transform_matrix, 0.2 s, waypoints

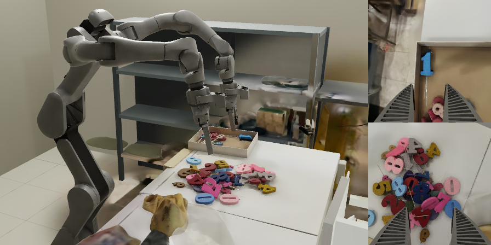R 599 -223 183, 21 4 -98, 33 -94 4, 88. L 578 306 83, 15 14 -98, 4 -99 -14, 64. Camera 1018 -1670 832, -32 88 -34, 94 34 0
right matrix: 0.920 0.330 0.210 0.599 0.330 -0.943 0.036 -0.223 0.210 0.036 -0.977 0.183; gripper: 0.088
left matrix: 0.988 0.042 0.146 0.578 0.021 -0.990 0.141 0.306 0.151 -0.136 -0.979 0.083; gripper: 0.064

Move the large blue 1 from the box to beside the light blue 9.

right matrix: 0.921 0.329 0.208 0.599 0.329 -0.944 0.036 -0.223 0.208 0.036 -0.977 0.184; gripper: 0.090
left matrix: 0.989 0.029 0.144 0.576 0.009 -0.990 0.139 0.309 0.147 -0.136 -0.980 0.077; gripper: 0.067
